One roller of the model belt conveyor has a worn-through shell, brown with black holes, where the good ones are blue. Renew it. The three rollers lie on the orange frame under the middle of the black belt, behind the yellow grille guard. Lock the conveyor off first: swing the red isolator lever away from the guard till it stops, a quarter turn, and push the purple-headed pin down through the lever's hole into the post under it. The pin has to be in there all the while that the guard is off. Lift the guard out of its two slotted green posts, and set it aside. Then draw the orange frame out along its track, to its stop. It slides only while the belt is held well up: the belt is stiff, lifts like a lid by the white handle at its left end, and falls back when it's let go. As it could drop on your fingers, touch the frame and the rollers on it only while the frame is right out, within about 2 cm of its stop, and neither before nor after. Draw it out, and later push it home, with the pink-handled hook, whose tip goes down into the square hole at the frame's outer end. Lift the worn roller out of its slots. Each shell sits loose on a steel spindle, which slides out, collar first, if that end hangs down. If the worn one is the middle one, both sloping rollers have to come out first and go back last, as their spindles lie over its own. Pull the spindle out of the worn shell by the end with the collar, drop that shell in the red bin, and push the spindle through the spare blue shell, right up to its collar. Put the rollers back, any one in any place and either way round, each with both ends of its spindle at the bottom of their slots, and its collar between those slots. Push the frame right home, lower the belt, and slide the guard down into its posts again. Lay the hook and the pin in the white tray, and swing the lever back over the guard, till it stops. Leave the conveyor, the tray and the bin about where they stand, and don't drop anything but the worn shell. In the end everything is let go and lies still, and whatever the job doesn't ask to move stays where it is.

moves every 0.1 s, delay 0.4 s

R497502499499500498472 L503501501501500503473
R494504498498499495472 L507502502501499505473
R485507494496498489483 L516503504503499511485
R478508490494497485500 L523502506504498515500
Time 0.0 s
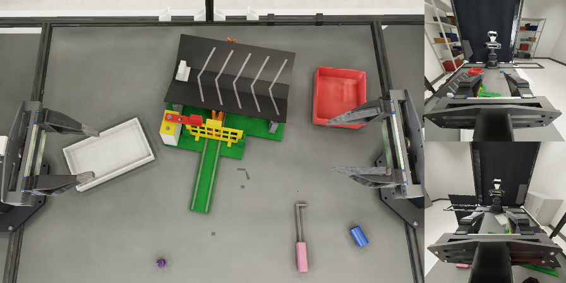C572 R542617285400494493494494600062 L456623284600499497497498400063

R475510488493497482500 L526505509505498519500
R474511486492497481500 L526506510505498520500
R475511486492498481500 L525507510505498521500
R476512485493498480500 L524507510505499521500
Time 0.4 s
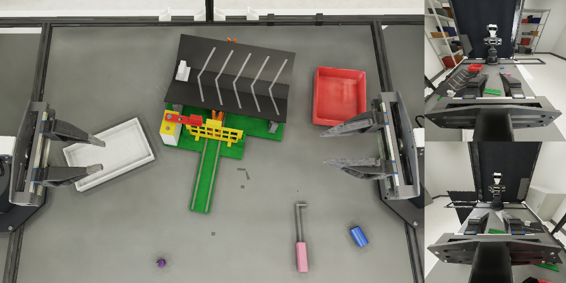C572 R539621285400504493493497600035 L459625285599510497497499400037

R479513484493499480500 L522507511504500521500
R480514484493500480500 L520507512503500521500
R477515482496500481500 L518506514502500519500
R474516480497501483500 L516506516501501519500
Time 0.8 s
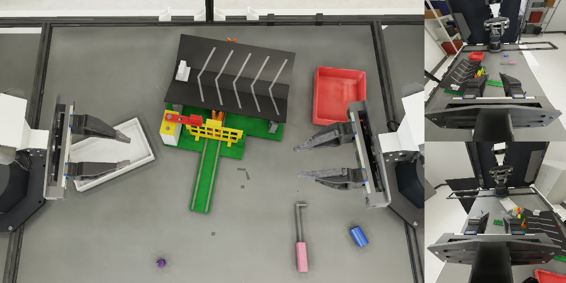C572 R531627281405528489491508599035 L468630287593536501499504400037

R480508484499500489500 L511501513501501512500
R478507484501501494500 L509500511500501510500
R473508483502502496500 L510499510500502510500
R468510479503502496500 L511500512500502511500
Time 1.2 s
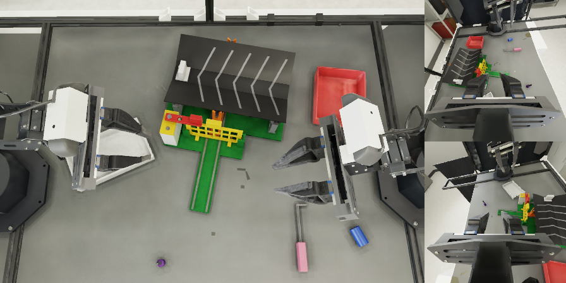C572 R523636276416552487496518598035 L474636292579561502497508400037

R476504484503500499500 L508497510500501507500
R476503484503500499500 L508497510501501507500
R472506483503502498500 L509497510501501509500
R467508479503502497500 L510499512501502511500
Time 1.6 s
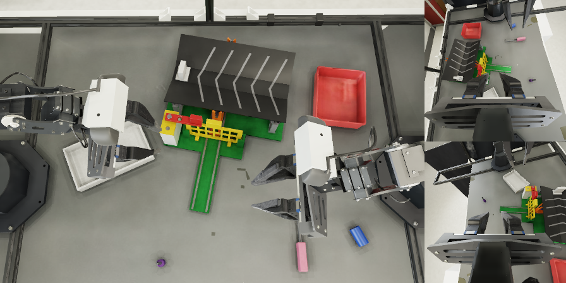C572 R515643271422562490502519598035 L478639295567574501493507400037

R476503483 L508496510501501507500
R476503484502501498500 L508497511501501507500
R472505483502502497500 L509498512501501509500
R468508479502503496500 L510499513501502511500
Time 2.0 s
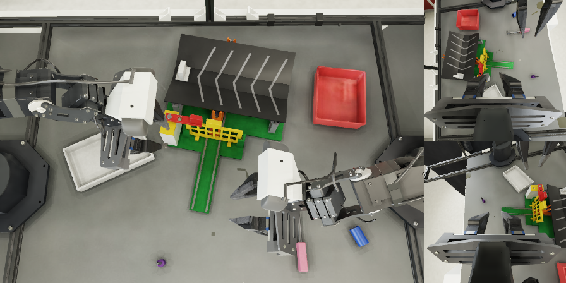C572 R506649266426567494506515599035 L480642299556583499491505401036

R476502483 L508496510501501507500
R476501483501502499500 L508496510501501506500
R471502482501502499500 L509496511501502508500
R468506479502503497500 L510498514501502511500
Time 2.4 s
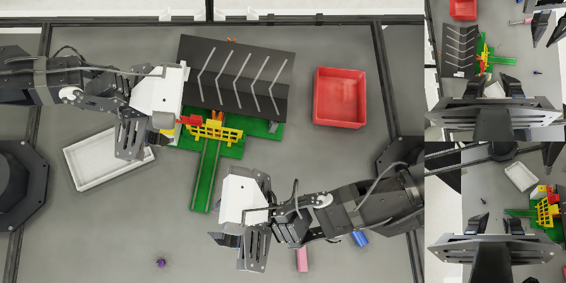C572 R497656261431572499510511599035 L483645302544590499489504401036

R476500483 L507495511501501507500
R476499482500502499500 L507496510501502507500
R471501481500503498500 L509496512501502508500
R468504478501503497500 L511498513501502510500
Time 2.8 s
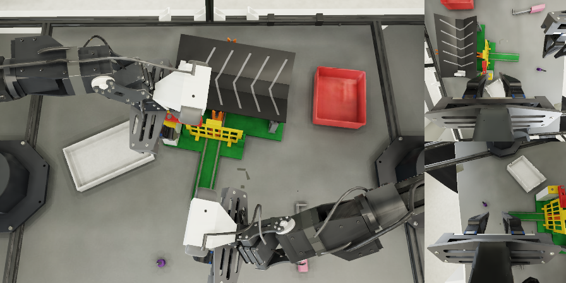C572 R488662256436577503513507599035 L485648305531595498487502401036

R477498483 L508494510501501506500
R482501485500500500500 L508496511501502508500
R483502488500501501500 L509496512501502509500
R484504488 L509498512501502510500
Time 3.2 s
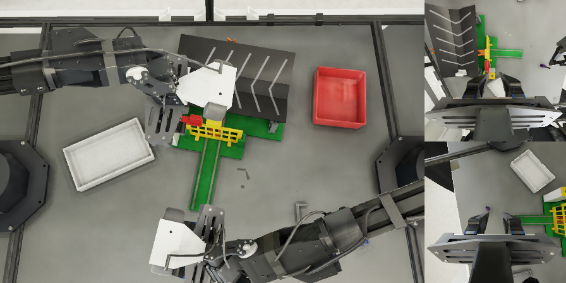C572 R480669251441581508518504598035 L488652309517598498485500401036

R487497489500500502500 L506494510502501506500
R491488492499500503500 L504496507
R494482495499500504500 L504497505501501499500
R495480495498500504500 L504498504
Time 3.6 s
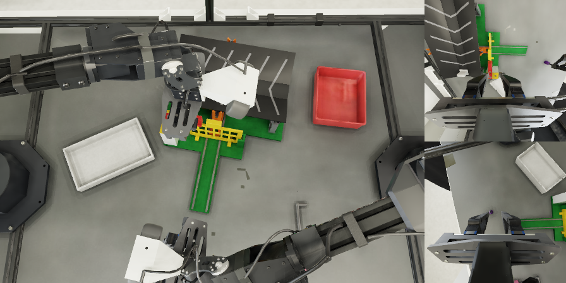C572 R474676248445583510520501598035 L491655312503600497483498401036

R496480495498499504500 L503497503501501498500
R495480494498499504500 L503496503
R496481495499499504500 L502496502501500498500
R496480496499499504500 L502497502
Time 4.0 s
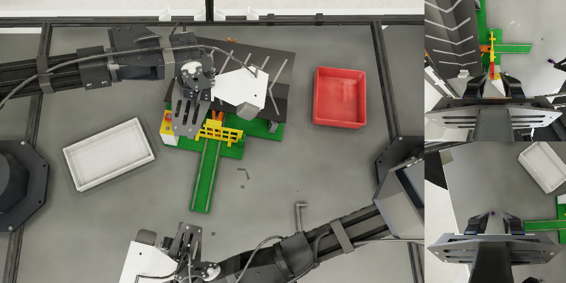C572 R472680247447584511520500598035 L492659314496600498483497402036

R495480495499499504500 L501497503501501499500
R496480495499499504500 L501495502
R496480495499499504500 L500492501
R495480495499499504500 L501489501
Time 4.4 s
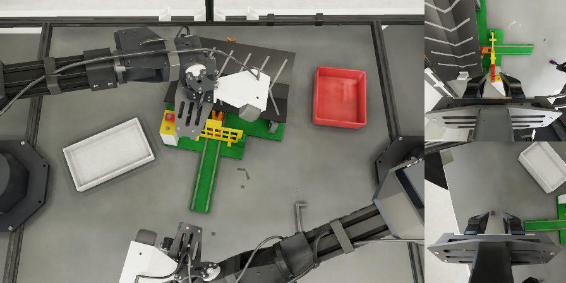C572 R472680247447584511521500598035 L493661314495600498482497402036

R495480495499499504500 L501489501
R496481495499499504500 L500490500
R496480495499499504500 L500489500
R496480495499499504500 L500488501
